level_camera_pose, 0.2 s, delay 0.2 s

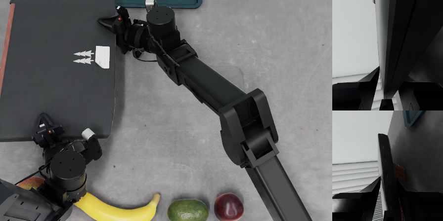R -145 768 587, -87 20 46, 17 98 -10, 32. L -254 769 327, -42 18 89, 7 98 -16, 31. Camera 848, 1 91 42, 100 -1 0
R464692397413520546517598490032 L436692332458518589507598484031

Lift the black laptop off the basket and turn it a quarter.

R464684397412507547505600495012 L436686332457503590501600497011
